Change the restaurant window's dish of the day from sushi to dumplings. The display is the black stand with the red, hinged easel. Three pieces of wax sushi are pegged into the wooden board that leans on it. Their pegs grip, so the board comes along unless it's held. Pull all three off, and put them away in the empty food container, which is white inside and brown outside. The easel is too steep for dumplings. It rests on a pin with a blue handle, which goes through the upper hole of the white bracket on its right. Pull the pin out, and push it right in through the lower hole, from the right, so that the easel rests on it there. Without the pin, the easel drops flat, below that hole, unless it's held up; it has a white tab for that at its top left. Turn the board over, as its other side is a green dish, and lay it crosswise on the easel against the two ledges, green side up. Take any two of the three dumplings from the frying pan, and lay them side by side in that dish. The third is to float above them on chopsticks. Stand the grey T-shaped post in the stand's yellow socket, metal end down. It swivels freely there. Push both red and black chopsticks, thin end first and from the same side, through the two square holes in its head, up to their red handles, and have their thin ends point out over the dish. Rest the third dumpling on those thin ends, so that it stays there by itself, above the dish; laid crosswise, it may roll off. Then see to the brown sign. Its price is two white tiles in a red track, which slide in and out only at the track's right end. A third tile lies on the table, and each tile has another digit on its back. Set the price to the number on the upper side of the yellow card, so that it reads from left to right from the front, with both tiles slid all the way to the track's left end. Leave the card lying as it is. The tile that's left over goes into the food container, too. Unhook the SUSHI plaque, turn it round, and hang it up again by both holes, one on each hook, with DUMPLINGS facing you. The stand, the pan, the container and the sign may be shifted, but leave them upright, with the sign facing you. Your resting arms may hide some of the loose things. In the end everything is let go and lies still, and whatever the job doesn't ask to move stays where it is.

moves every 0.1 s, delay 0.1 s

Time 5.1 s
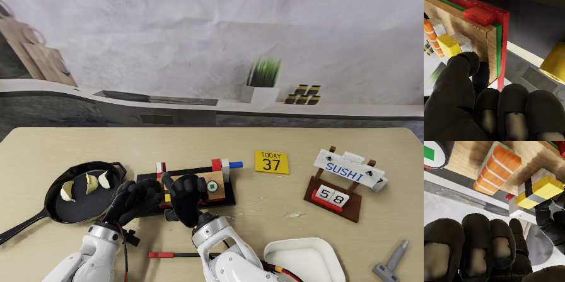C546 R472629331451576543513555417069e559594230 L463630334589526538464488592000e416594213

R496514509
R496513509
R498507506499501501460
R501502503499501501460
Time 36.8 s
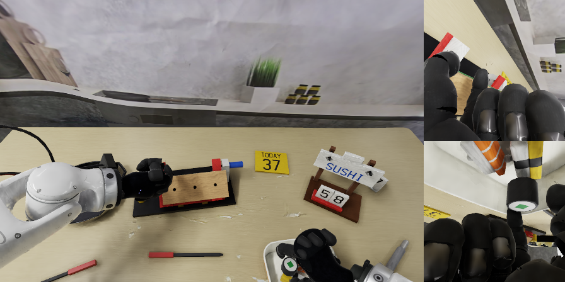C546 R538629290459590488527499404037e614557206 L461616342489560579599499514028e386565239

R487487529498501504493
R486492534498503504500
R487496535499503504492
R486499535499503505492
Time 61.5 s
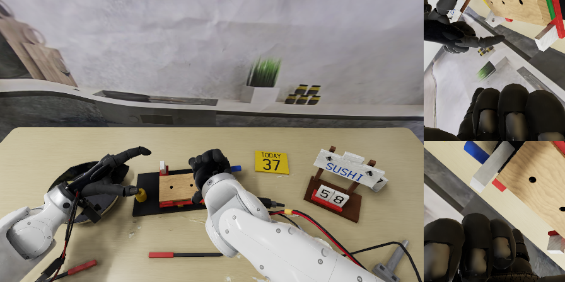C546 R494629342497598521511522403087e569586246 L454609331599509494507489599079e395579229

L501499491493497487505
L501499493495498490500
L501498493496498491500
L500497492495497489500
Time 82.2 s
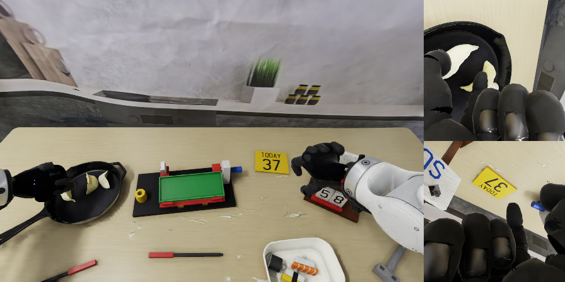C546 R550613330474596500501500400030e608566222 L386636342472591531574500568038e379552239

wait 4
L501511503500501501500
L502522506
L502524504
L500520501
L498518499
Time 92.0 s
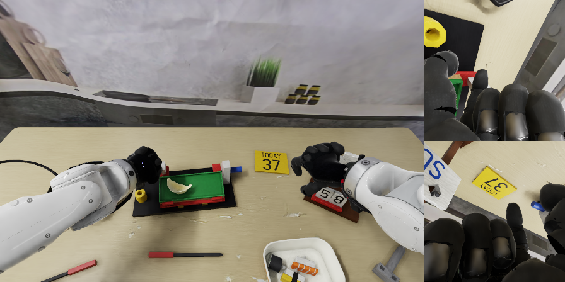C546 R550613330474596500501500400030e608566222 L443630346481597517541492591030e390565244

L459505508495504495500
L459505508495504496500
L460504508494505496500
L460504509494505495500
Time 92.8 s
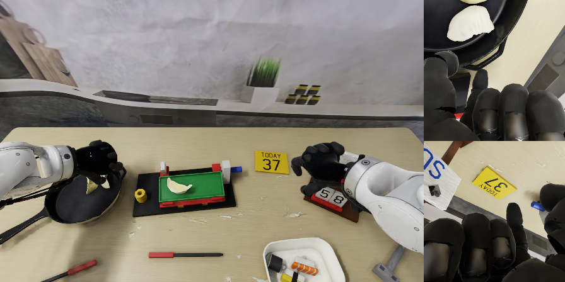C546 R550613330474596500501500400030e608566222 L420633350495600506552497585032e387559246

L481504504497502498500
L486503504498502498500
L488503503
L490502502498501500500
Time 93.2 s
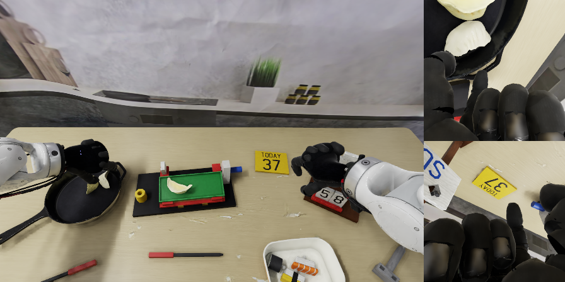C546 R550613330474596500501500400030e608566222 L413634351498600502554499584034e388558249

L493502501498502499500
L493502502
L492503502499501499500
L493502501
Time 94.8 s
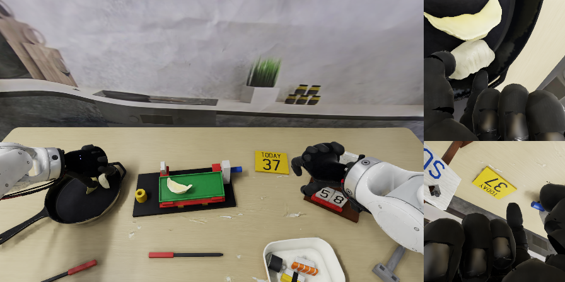C546 R550613330474596500501500400030e608566222 L411643352500600500556500583034e396561256

L499516499
L499510499500500500464
L500504500500500500464
L499500501500500500491
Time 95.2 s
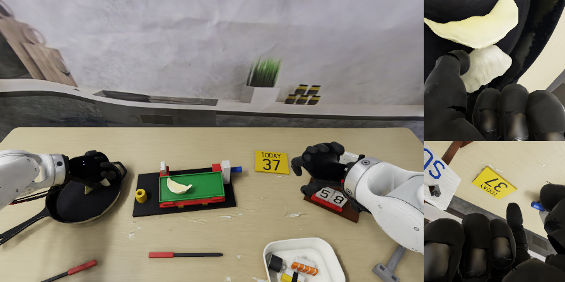C546 R550613330474596500501500400030e608566222 L411647352501600500556500583013e399562257

L499500500500500500491
L500500500500500500491
L500491500
L500482500
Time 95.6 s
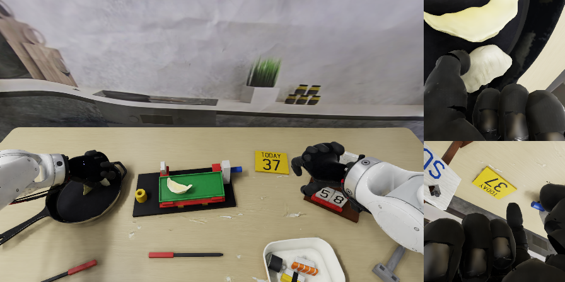C546 R550613330474596500501500400030e608566222 L411646352500600499557501582012e398561257

L500476501
L500477500
L500477500
L500476500
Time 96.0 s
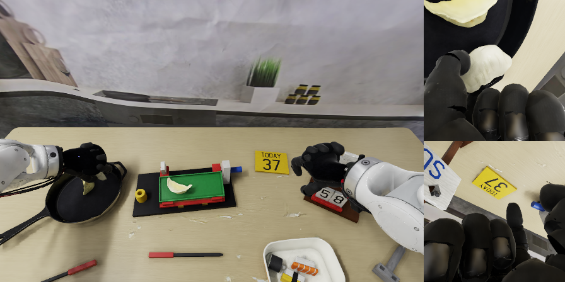C546 R550613330474596500501500400030e608566222 L411637352500600499556501583012e393559254

L500485501
L500493502
hold
hold
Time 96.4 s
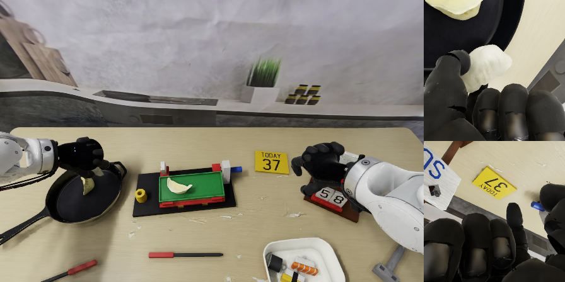C546 R550613330474596500501500400030e608566222 L411633352500600499557500582012e390557251

L514494498501498500491
L529490496502496500491
L538489493503497499491
L525494493
L524495493502498500491
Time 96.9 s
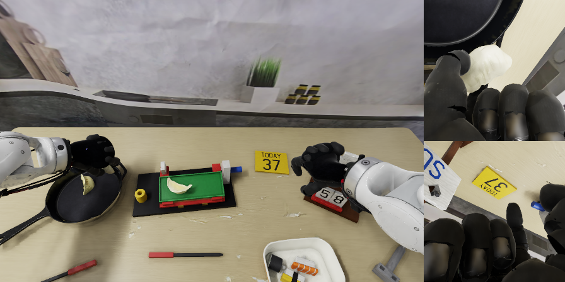C546 R550613330474596500501500400030e608566222 L423629351501600503553497585012e387559247

L528493494502496500491
L539492492502497499491
L525495495
L526496494502498499491
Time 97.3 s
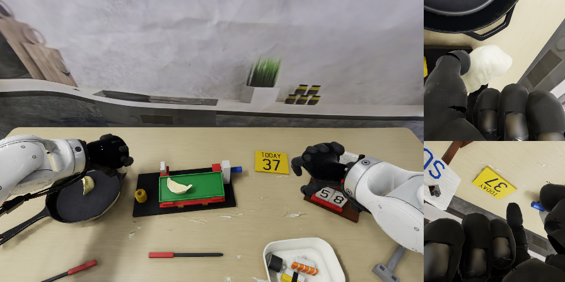C546 R550613330474596500501500400030e608566222 L434627349500600505548495587012e387560245

L530495494503496499491
L539494491502497499491
L527497494
L527497495502498499491
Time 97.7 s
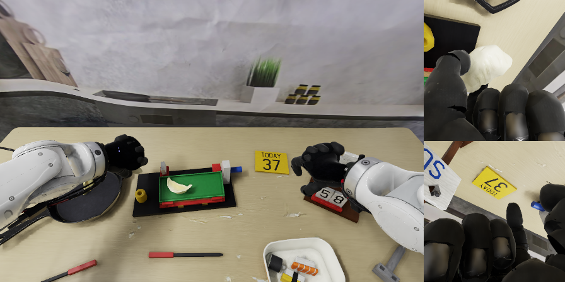C546 R550613330474596500501500400030e608566222 L445624347500600509544492590012e388563244

L530497494503496499491
L541497491502497499491
L528499493
L528499493501498499491
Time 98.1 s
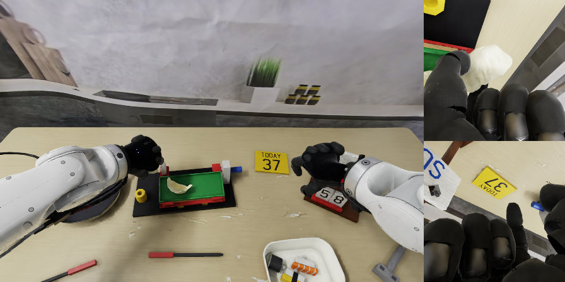C546 R550613330474596500501500400030e608566222 L457623346499599512538489592012e393567246

L530499494503496500491
L541499491502497499491
L528500492
L527501493501498499491
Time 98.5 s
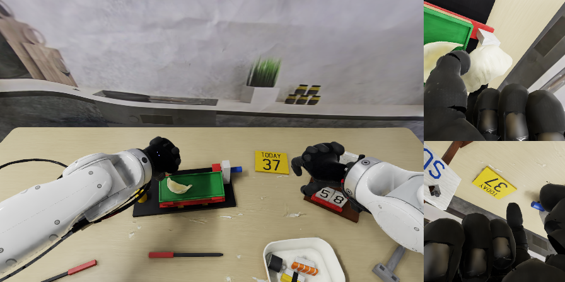C546 R550613330474596500501500400030e608566222 L468622344499599515534486593012e398571248

L530503494503496500491e520516502
L541504490502497499492e526518503
L528504492
L525505494501498499492
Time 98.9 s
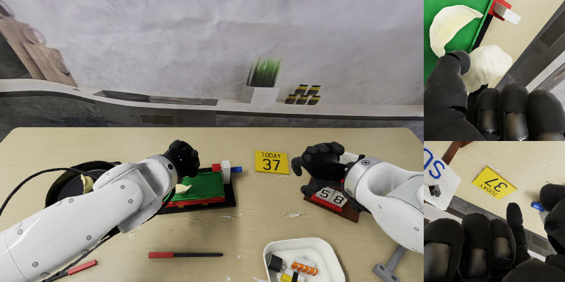C546 R550613330474596500501500400030e608566222 L480622342499598518530483594012e405575249

L524507495502496500492
L529508492501497499492
L523507494
L517506495500498500492
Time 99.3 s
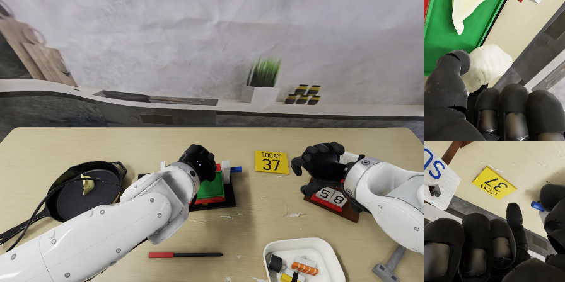C546 R550613330474596500501500400030e608566222 L490624341498598521525480595012e411579250

L508509497
L504512497
L501512498
L502510498
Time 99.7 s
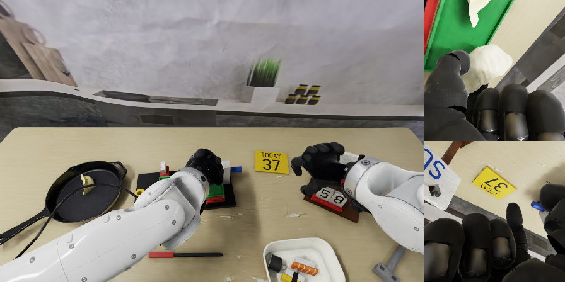C546 R550613330474596500501500400030e608566222 L492627341498598522524480595012e415580251

L501509498
L501510498
L501510498
L501507498
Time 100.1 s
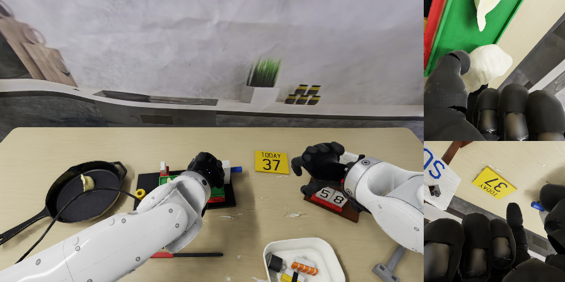C546 R550613330474596500501500400030e608566222 L492630340498598522524480595012e416581250

L500504499
hold
hold
hold
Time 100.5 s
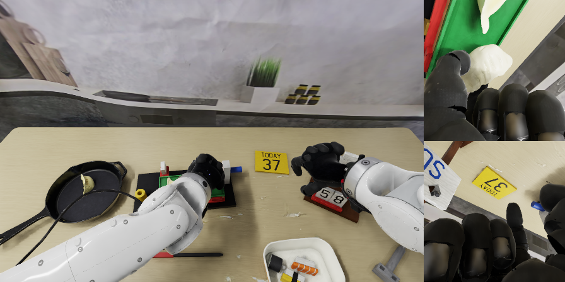C546 R550613330474596500501500400030e608566222 L492631340498598521524480595012e416581250

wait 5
L500504500
L500507501
L499508501
L499507501
L500507501
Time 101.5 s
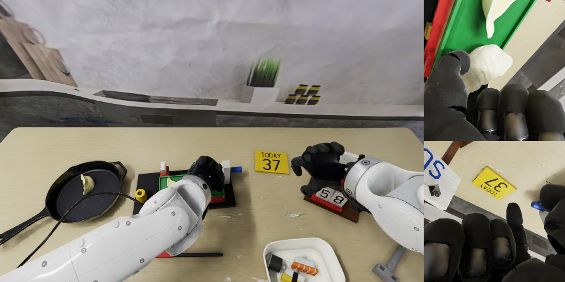C546 R550613330474596500501500400030e608566222 L492633341498598521524480595012e417581250

L500507501
L500505501
L499503501501500500526
L500501500501500500526
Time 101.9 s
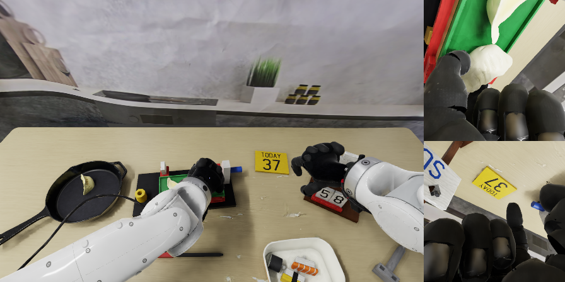C546 R550613330474596500501500400030e608566222 L492635341498598522524479595015e417582250

L500501499500500500515
hold
hold
hold
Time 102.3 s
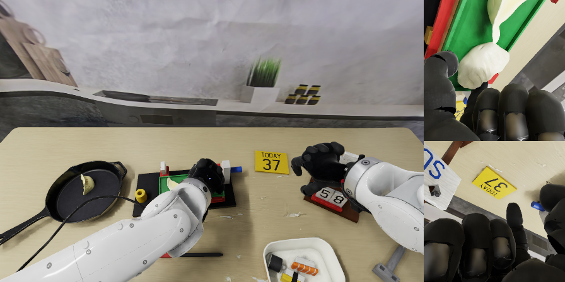C546 R550613330474596500501500400030e609565222 L493636341498597522524479595030e417582250

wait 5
R504484490497497493500 L500490502500500500513
R509468479494494486500 L500480503500500500513
R511456476497491485507 L495468499500498498505
R513458473498489485507 L489463494500496497500
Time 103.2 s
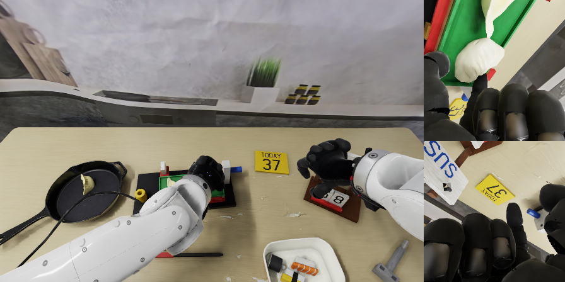C546 R554604322489599492508493401031e614555221 L492630340498598521522480595041e415581249

R515470473501489489507 L481471487500494495495
R515480475504489494505 L477481481500492494495
R517488474504489494500 L474489477499492494500
R518494476505489496500 L475492477499492493494
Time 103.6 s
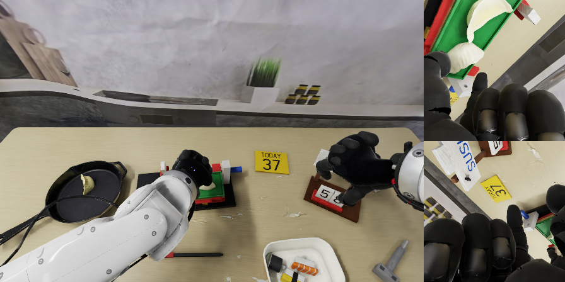C546 R560593313501600496523496403037e620528217 L483621333503598520511479597040e406580244

R518501476506489497500 L472494477499491494494
R521506474505491499500 L473496476499491494500
R518505477506492501506 L474499476499491494495
R518506481507492502506 L473503476498491494495
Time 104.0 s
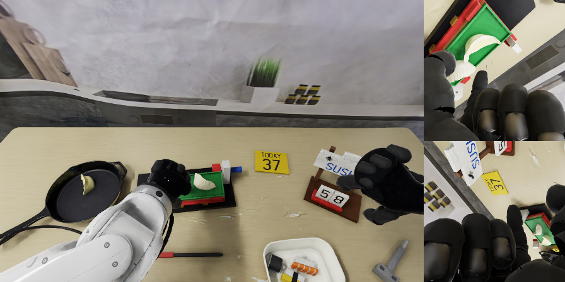C546 R567592304501600508538507408040e617500216 L472619324510597520495480598030e397579234

R517507482507492503500 L473504476498491494500
R520509483507493502500 L472504477499491494494
R520511483508493502500 L473506476499491493494
R519512484508493502500 L473507476499491494500
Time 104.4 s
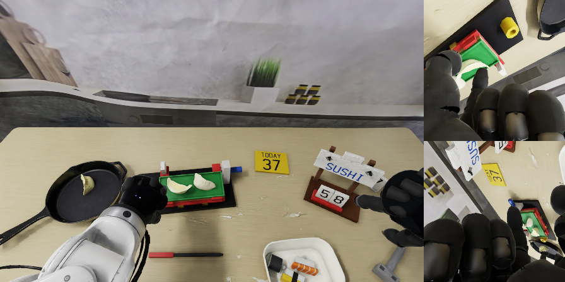C546 R572594297495598520550520416042e615496214 L461621315517597520480483597022e390576224

R519515483508493500505 L473508476498492495495
R519517483508494497505 L473509477498492494495e489493466
R519519483508494497500 L472509478499491494500e492494463
R517520485507495494500 L472513476498490494495
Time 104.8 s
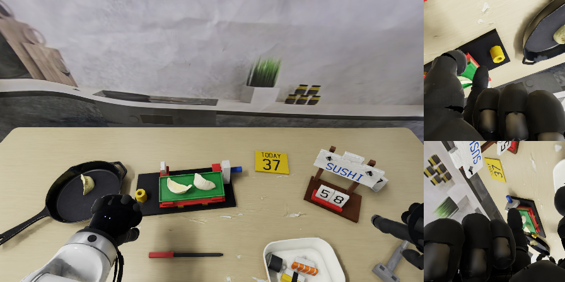C546 R579600291494594533559530425046e617500214 L450624306523595521467487593017e385572212

R516522487507497491500 L473514476498491495495
R514521488507498491500 L474513477499492495500
R512522489505500490506 L474515477499492495500e501494463
R510521491504501489506 L473517477498491495500e506497460
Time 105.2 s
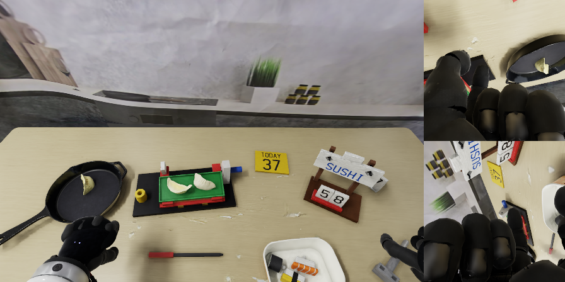C546 R585608287506590543566529430049e618504215 L440629297528593523455491589012e382568200

R508519493504501489500 L474519476497490494500
R506519494504502489500 L474520478498491495489
R504519495503503489500 L474521479499492495489
R502518495503503490500 L474522479498492496500e514498467
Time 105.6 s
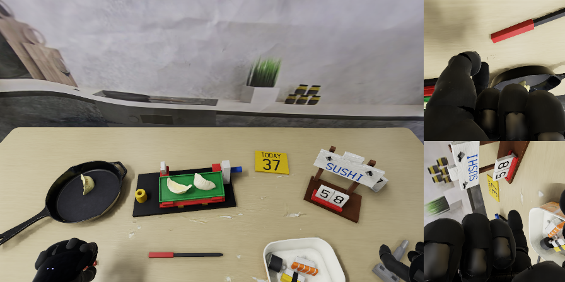C546 R589616285523585548568521430051e619509216 L430636288534591525444498583000e385566187

R503519497504504487500 L484514487498495498500e513502477
R504522497504505484500 L493505495
R500513498502503492500 L498499501
R500512499502503493505
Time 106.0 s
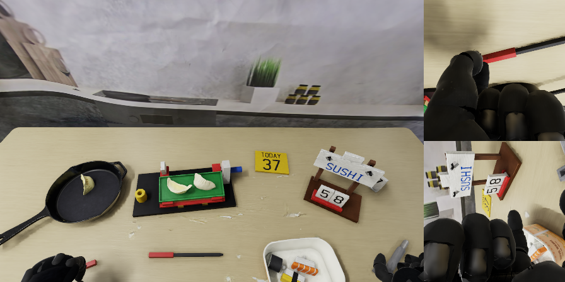C546 R590623284540577550568512428051e621515217 L426640285534591525440501580000e388566181

R503514500503504489505
R501515498502504491500 Le507504494
R500508499501502495500 Le508504493
R500507499501501496500
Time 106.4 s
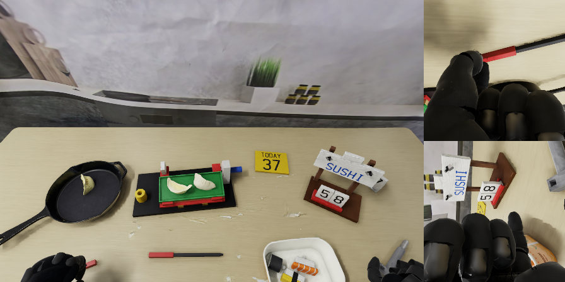C546 R591628283552568551566506425055e621521216 L426640285534591525440500580000e389566180

R501507500502501494500
R502508499501502495500
R502508499501502495500
R502508500501502495500
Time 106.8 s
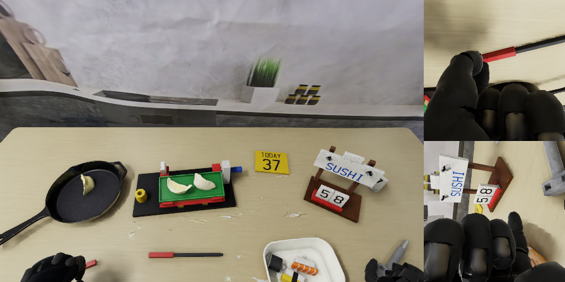C546 R592631283558563552565503424055e622525215 L426640285534591525440500580000e390567179

R502508499501502495500 Le506503495
R502505500501501496500 Le506503494
R501503500
hold
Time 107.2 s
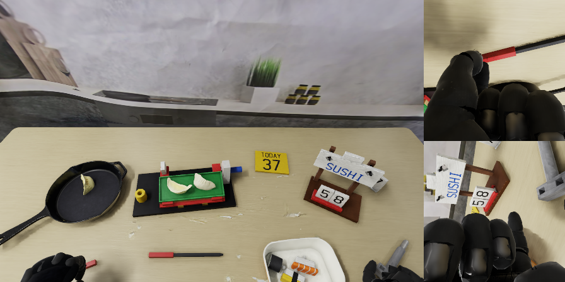C546 R592633283562560551564500423055e622529214 L426639285534591525440500580000e391568178

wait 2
R506510506 L501511500
R511520512 L502521501
R513520512 L501522505
R512516511 L499517509
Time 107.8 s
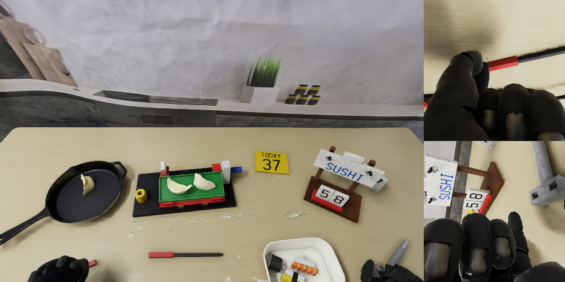C546 R595639286562560551564500423055e621534213 L427646286534591525440501580000e393571179

R510516509 L497509516501501501500
R509516509 L498503519
R506509505 L497499522501502500500
R503502503 L496499521501503500500
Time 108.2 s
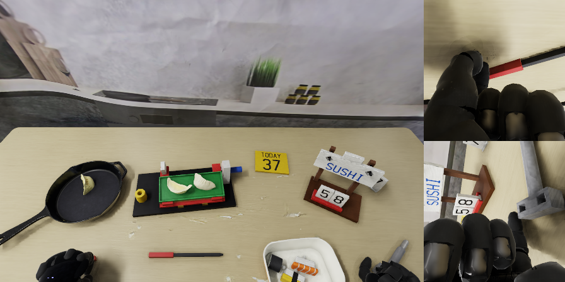C546 R598645289562560551564500423055e620540212 L426648292535591525442500581000e394574183

R501499501501501500460 L491499520500503500500
R500499501500501500460 L488499519500503500500
R499500501500500500463 L483499517
R499499501500500500463 L482499514501502501500
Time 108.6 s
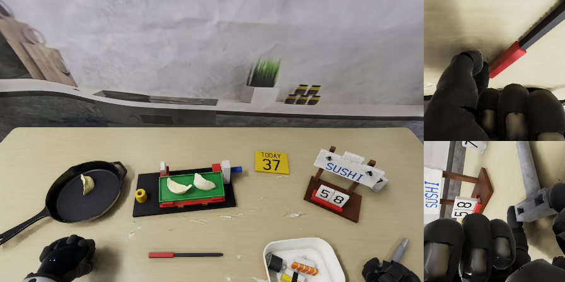C546 R599645289563559551563500422040e620541212 L421648299536590523446500584000e392575188

R499499501500500500463 L480499511500503501500
L478499509500502501500
L478499505500502501500
L478499503501503500500
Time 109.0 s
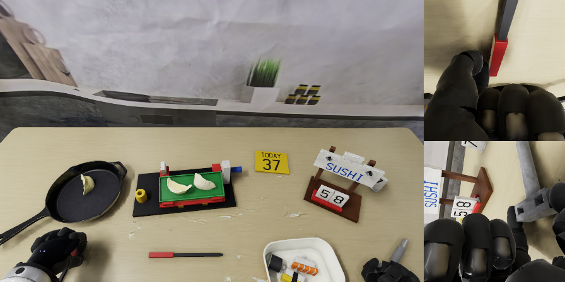C546 R598645289563559550563499422040e620541212 L415648302537591521449500586000e389573189

L477500499501503500500
L477501496500503501500
L479501493499504501500
L480500491500504501500
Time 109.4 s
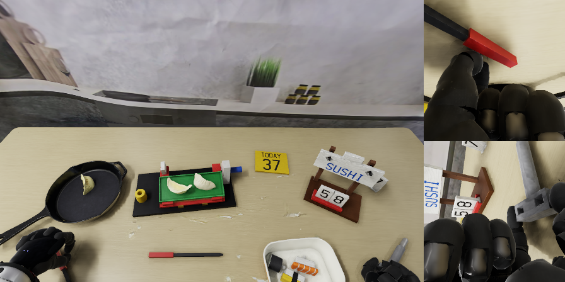C546 R598645289563559551563500422040e620539212 L407648301538590520454500589000e386569189

R500487500 L487500493
R500476500 L494501497
R499483500
R498483499 L500493501
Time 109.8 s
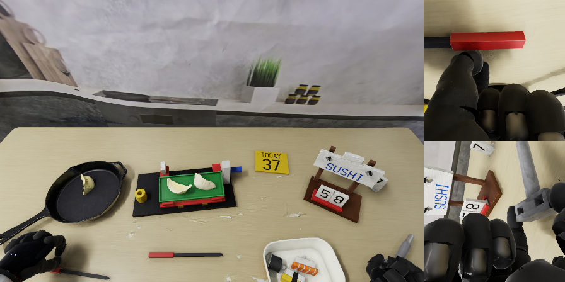C546 R599638290563559551563500422040e621534213 L404648299538591520456499590000e384566188

R499476498 L500484503
R499483499 L501483505
R498495499 L501488503
R499501498 L501492501
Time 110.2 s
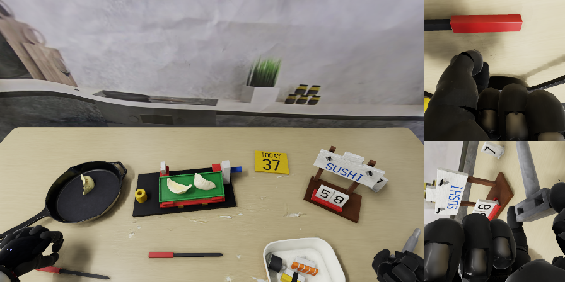C546 R598632290563559551563500422040e622528215 L404643300538591519455499590000e383564188

R500501498 L501492502
R500501498 L500492503
L500493502
L500496501
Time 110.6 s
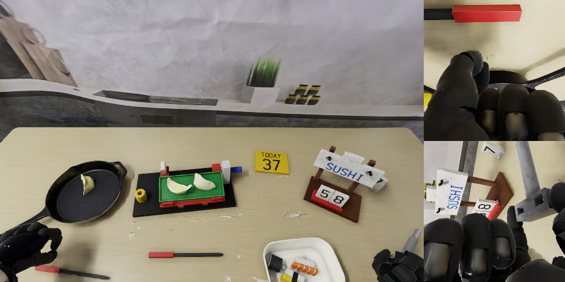C546 R598632290563559551563500422040e622527215 L404640301538591519455499590000e382563188

hold
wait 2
R488493505500502505490 L506494511498499496514
R477485511500503510490 L512488522496499493509
R470479518501502511490 L514482531497499493505
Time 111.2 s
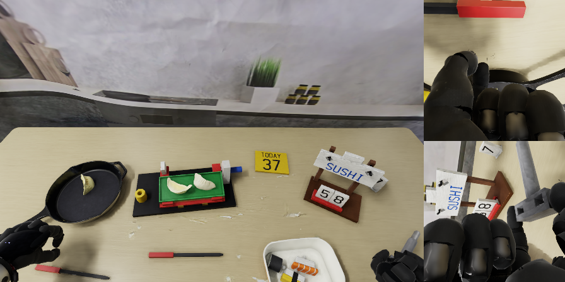C546 R594630290560564548560503420040e622527215 L406638304542589516454506589006e382564191

R482485513501502506490 L509487522499500496500
R481485512501502507490 L508488522499499495508
R477483514500503509490 L512489524496499493508
R470478518501502511490 L514483530497499493500
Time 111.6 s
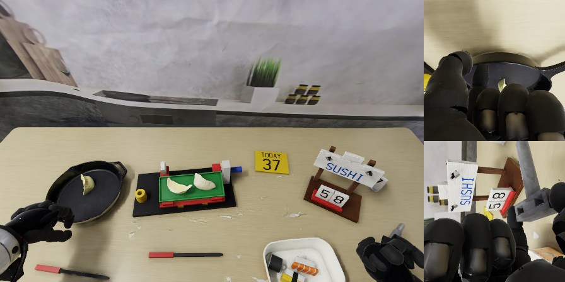C546 R586624295554571545556510418040e622526215 L411633313550586512454514588011e383568198

R480485512502501507490 L509488521499499496500
R480485512501501507490 L508488521499499495508
R475484513499503509490 L512489524496499493508
R469478517500502511490 L513483531497499492500
